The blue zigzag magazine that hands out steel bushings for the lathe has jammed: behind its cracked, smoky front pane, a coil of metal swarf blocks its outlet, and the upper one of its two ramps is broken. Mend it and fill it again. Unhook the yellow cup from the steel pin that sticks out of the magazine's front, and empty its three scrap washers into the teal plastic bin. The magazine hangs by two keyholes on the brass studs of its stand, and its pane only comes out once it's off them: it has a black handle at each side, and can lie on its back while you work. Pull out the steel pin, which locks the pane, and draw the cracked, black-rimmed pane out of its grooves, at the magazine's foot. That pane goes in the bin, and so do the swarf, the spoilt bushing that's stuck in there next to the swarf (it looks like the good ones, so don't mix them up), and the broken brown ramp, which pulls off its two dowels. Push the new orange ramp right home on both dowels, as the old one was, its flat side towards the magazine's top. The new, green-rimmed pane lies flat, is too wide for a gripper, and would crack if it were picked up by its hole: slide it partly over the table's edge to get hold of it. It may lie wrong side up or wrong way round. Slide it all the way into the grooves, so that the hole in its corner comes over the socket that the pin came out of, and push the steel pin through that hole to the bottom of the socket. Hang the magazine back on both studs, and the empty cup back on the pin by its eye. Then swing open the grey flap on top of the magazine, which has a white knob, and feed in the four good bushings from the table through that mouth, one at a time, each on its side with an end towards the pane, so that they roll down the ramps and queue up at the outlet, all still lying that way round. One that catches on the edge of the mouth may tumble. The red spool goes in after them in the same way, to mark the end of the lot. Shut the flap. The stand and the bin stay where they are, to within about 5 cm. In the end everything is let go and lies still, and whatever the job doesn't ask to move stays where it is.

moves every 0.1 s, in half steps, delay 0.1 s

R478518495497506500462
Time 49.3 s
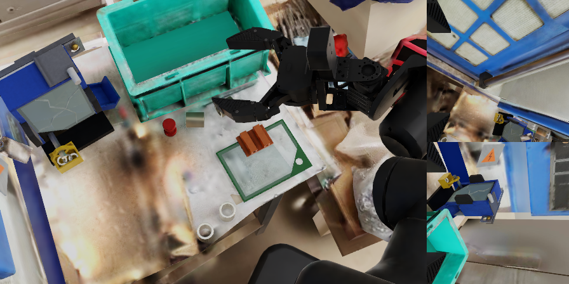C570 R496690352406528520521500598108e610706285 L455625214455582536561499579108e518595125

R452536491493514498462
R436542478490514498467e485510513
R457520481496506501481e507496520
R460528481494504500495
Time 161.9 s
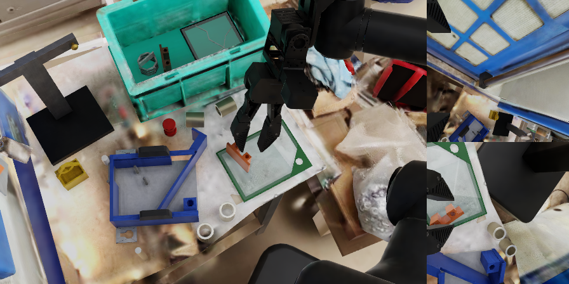C570 R517740336484586452404475487036e606670344 L455625214455582536561499579108e518595125

R498492489526472499500e485464523
R498494489527472501500e484460524
R501496489527470498500
R500496487526470496500
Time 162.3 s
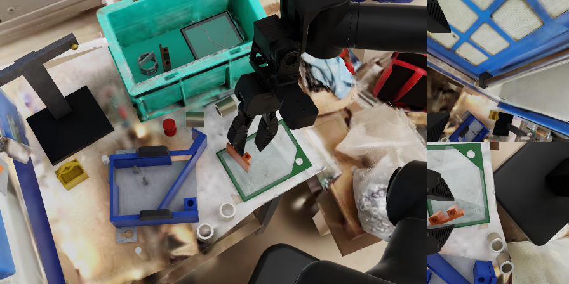C570 R517739335492594468409480464036e603664348 L455625214455582536561499579108e518595125

R498496489526470499500
R498494489526472499500
R498494489526472499500
R500494487527470498500
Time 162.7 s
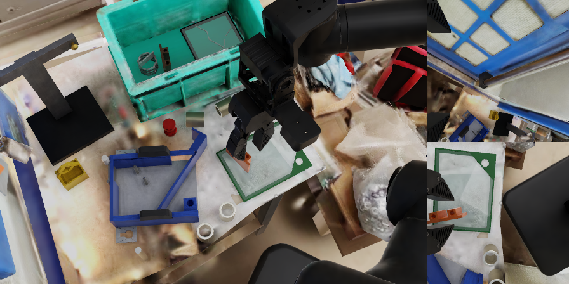C570 R516738334498599486418490444036e598657352 L455625214455582536561499579108e518595125

R500496487527470498500e464438523
R501498489514482498500
R503500492503494497500
R503502495
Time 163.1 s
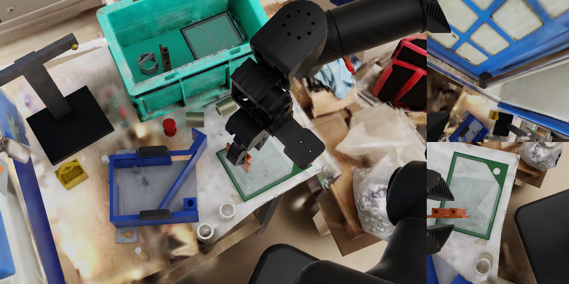C570 R516737332500600500427500431036e593649356 L455625214455582536561499579108e518595125

R502502496
R503502495
R503500497
R503500497
R502502496
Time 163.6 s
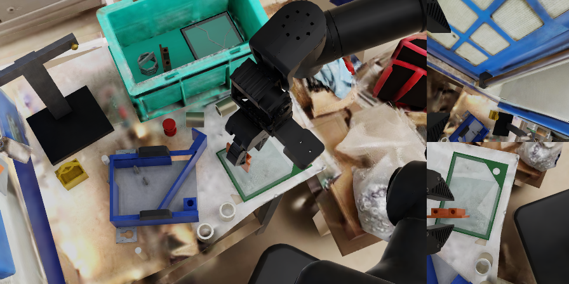C570 R516737332500600500427500431036e593649356 L455625214455582536561499579108e518595125

R502502496
R503500497
R503500497
R502502496
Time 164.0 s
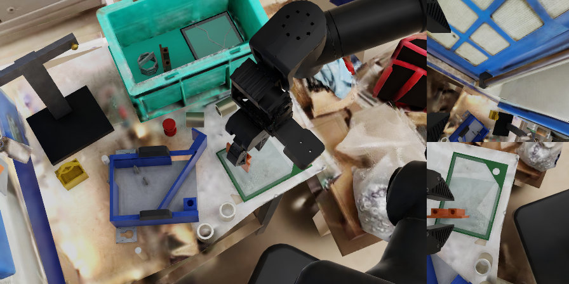C570 R516737332500600500427501431036e593649356 L455625214455582536561499579108e518595125

hold
hold
hold
R502520496
R502540496
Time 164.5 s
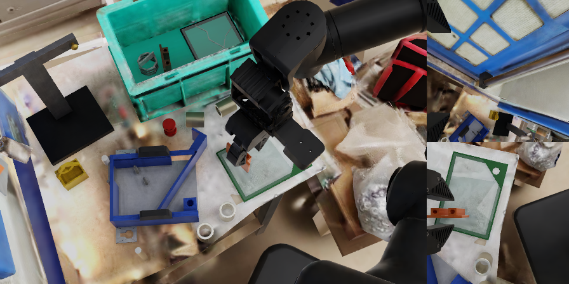C570 R515739332499600500427499431036e592647356 L455625214455582536561499579108e518595125

R507550499
R508552501e475482508
R510534502e487498503
R509518498
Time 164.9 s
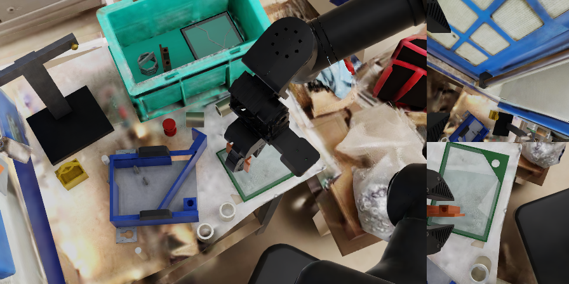C570 R516747331500600500428500431036e588644358 L455625214455582536561499579108e518595125

R503506500500500500464
R500502500500500500464
R500500500500500500474
R500500500500500500483
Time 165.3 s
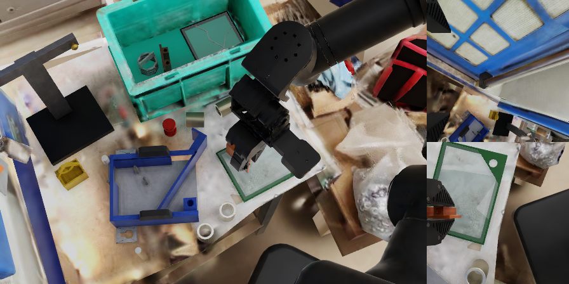C570 R516748331500600500428500431018e588644357 L455625214455582536561499579108e518595125

R500500500500500500483
R500500500500500500483
R496458498
R492414497
R450412482
R420430471500500506490
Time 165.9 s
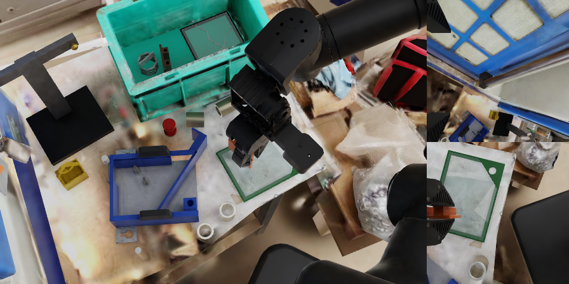C570 R515738330502600500427501431018e589644357 L455625214455582536561499579108e518595125

R424452473
R434468475
R444476477500500500490
R441476477e432466495
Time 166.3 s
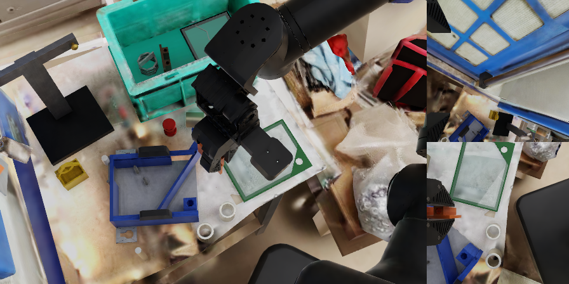C570 R499728324500600499427499431018e571629358 L455625214455582536561499579108e518595125

R436476478
R436478478
R435480482503502500490
R432482485501504502490
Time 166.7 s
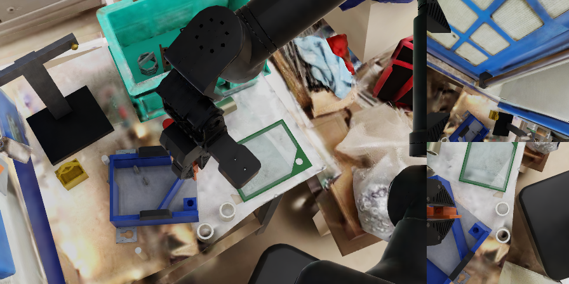C570 R486724319500600500426500432018e557623356 L455625214455582536561499579108e518595125

R432484485500504500490
R432496498500508500490
R429506506503510500490e440508483
R435510511502510499490
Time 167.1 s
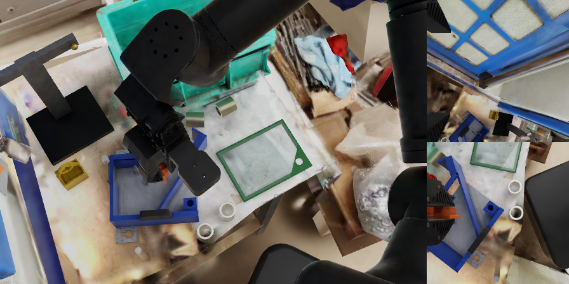C570 R472722319499600500423500436018e545621353 L455625214455582536561499579108e518595125

R454524505
R471534506500504500490
R483534504
R488524505
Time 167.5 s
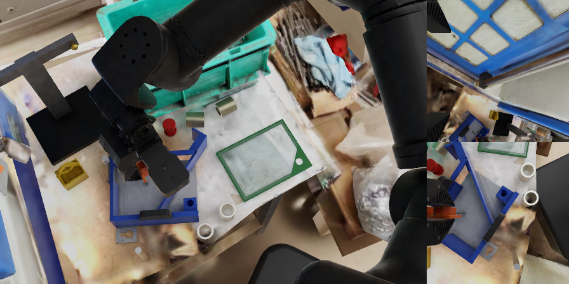C570 R465728320500600500421500439018e537623351 L455625214455582536561499579108e518595125

R494520502
R500520500
R502518499
R501516502
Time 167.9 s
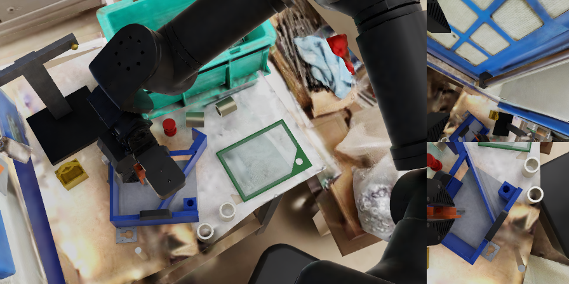C570 R464731320499600500421500439018e535625350 L455625214455582536561499579108e518595125

R500514503
R500516503
R501516502
R501512502
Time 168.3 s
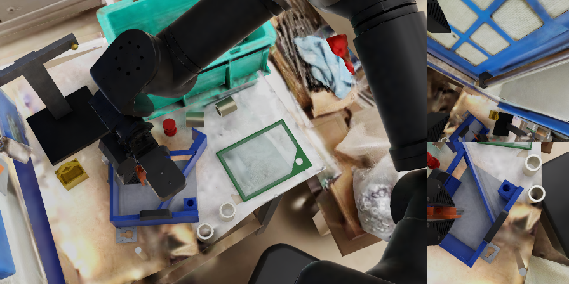C570 R464734320499600500421500439018e535626350 L455625214455582536561499579108e518595125

R501506502
hold
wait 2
R497506503
R495510504499502498490
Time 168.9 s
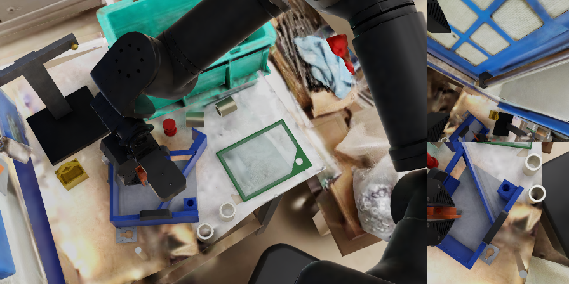C570 R464735320500600500421500439018e534627350 L455625214455582536561499579108e518595125

R500516503
R500518500
R500528500
R500534500
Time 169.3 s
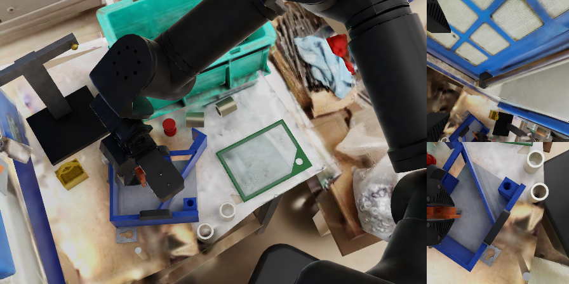C570 R464738320500600500421500439018e533628350 L455625214455582536561499579108e518595125

R503528500
R504522502
R501522502
R501522502
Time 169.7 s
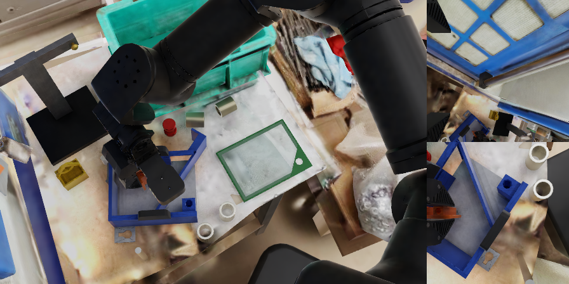C570 R464743320500600500421500439018e531631349 L455625214455582536561499579108e518595125

R501518502
R501516502
R501514502
R501514502
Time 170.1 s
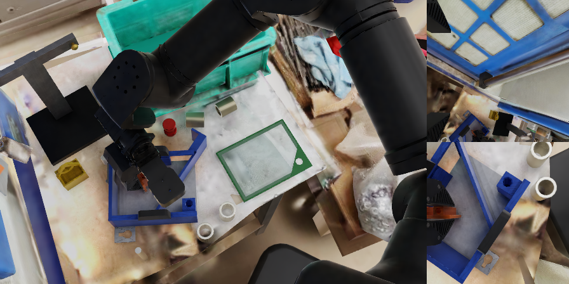C570 R464746320500600500421500439018e530632349 L455625214455582536561499579108e518595125

R501514502
R501510502
R501506502
R501506502
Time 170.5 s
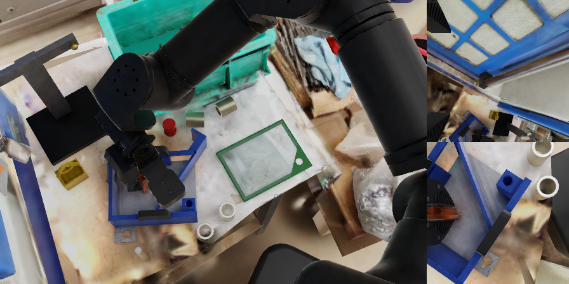C570 R464748320500600500421500439018e530633349 L455625214455582536561499579108e518595125

R501506502
R501504502
R501504502
R501506502
R501506502
R501504502
R501504502
R501506502
R501504502
R501504502
R501506502
R501504502500500500514
R501504502500500500511
R503504500502500499509
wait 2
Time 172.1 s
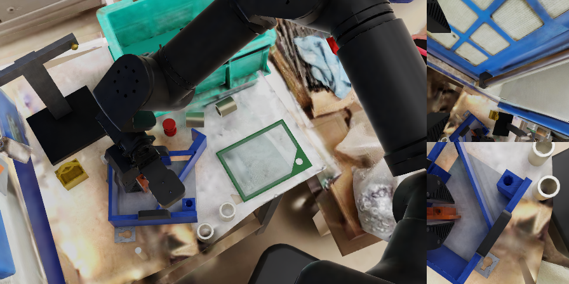C570 R464749320500600500421500439027e530633349 L455625214455582536561499579108e518595125

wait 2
R502454499
R502406499
R507398505495512507518
R523418509492522507518
